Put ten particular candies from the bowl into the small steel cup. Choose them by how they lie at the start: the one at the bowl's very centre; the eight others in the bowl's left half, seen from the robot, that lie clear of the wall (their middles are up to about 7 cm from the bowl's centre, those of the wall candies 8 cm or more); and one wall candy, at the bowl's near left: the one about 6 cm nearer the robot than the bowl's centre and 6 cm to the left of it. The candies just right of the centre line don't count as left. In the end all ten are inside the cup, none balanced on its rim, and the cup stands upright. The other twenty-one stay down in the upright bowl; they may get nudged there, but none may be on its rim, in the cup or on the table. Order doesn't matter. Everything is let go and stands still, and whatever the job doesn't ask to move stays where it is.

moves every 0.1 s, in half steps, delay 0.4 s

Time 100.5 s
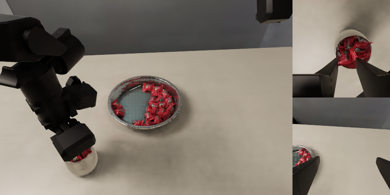C544 R564542350491563577599501511086 L453594312500600499567500426032

hold
hold
L510504498500500500495
L522506495500500500495
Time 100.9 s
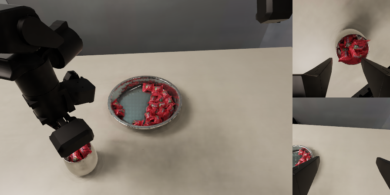C544 R564542350491563577599501511086 L453591312500600499567499426044

L529508494500500500492
L527510493500500500492
L526510492500500500492
L515516496500500500492
L505522498498500499492
L500520500500500500492
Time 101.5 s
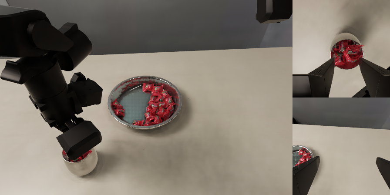C544 R564542350491563577599501511086 L457592312500600499567500426031

L501514498500500500493
L500512500500500500495
L498510499
L498510499
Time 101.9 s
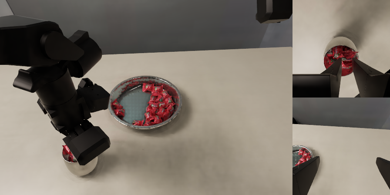C544 R564542350491563577599501511086 L459595311500600499568500426016

L501512498
L501512498
L499514497
L499500497
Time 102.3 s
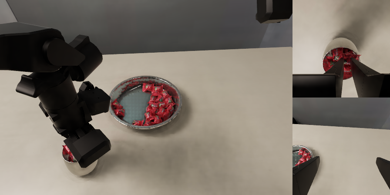C544 R564542350491563577599501511086 L459597311500600500568500426010

L499484497
L499474497
L499476497
L500476500500500500534
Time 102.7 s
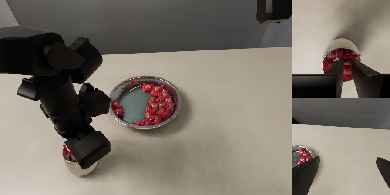C544 R564542350491563577599501511086 L459598311500600500568500426011

L500474500500500500534
L500476500500500500520
L500488500
hold
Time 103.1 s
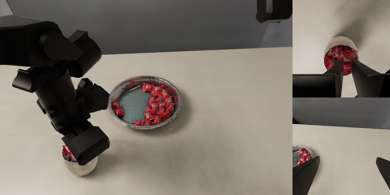C544 R564542350491563577599501511086 L459594311499600499568500426017

hold
hold
L499512493500500500495
L500522489500500500495
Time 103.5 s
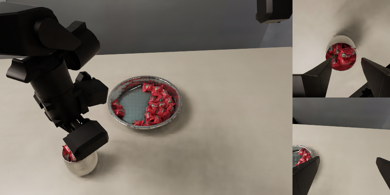C544 R564542350491563577599501511086 L459591311499600499568500426044

L500520491500500500492
L500516496500500500492
L500518500500500500492
L501518503500500500492
L500516504500500500492
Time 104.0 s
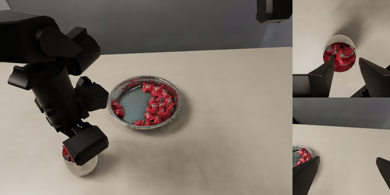C544 R564542350491563577599501511086 L459593310499600499567500426036

L500512504500500500493
L501512507500500500492
L501510507500500500495
L499510506
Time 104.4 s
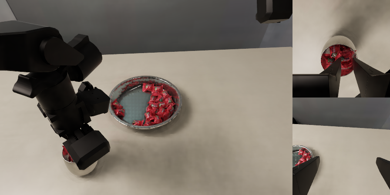C544 R564542350491563577599501511086 L459596310500600500567500426019

L499508506
L499508506
L498508505
L498506505
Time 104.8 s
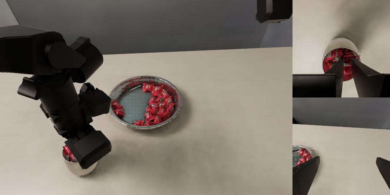C544 R564542350491563577599501511086 L459598311500600500568500426008

L499506502
L499506497
L498494495
L498484495
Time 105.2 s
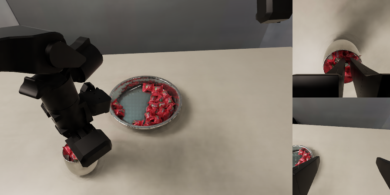C544 R564542350491563577599501511086 L460599312500600500568500426007

L499476497
L500472500
L495474498500500500539
L487474494499500502539
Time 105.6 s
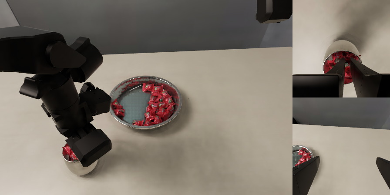C544 R564542350491563577599501511086 L460598312501600500568500426006

L484476493499500502525
L491486496
L497494501
hold
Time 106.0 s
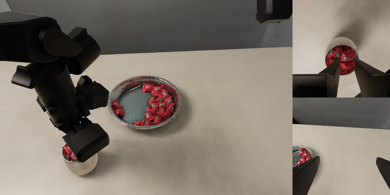C544 R564542350491563577599501511086 L459593312500600499568499426031

hold
hold
hold
L481490485
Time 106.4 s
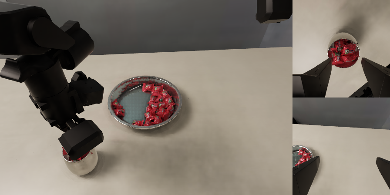C544 R564542350491563577599501511086 L457591311500600499568500426045

L448472454
L442470445
L469484466
L494496493
hold
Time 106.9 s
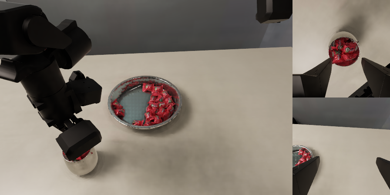C544 R564542350491563577599501511086 L455589309500600500568500426045

hold
hold
hold
hold
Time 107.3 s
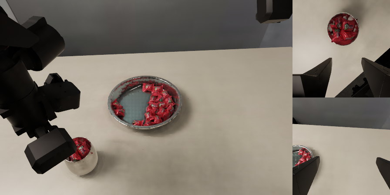C544 R564542350491563577599501511086 L449586303500600499567500426045

hold
hold
hold
hold
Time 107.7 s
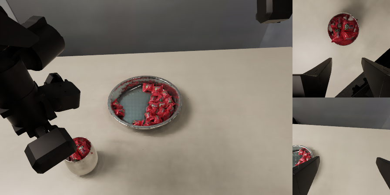C544 R564542350491563577599501511086 L449586303500600499567500426045

hold
hold
hold
hold
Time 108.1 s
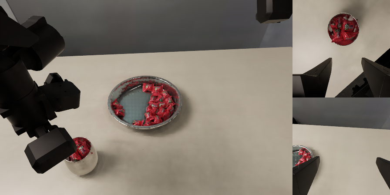C544 R564542350491563577599501511086 L449586303500600499567500426045

hold
hold
hold
hold
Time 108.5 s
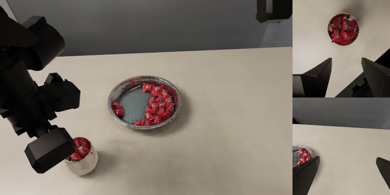C544 R564542350491563577599501511086 L449586303500600499567500426045

done
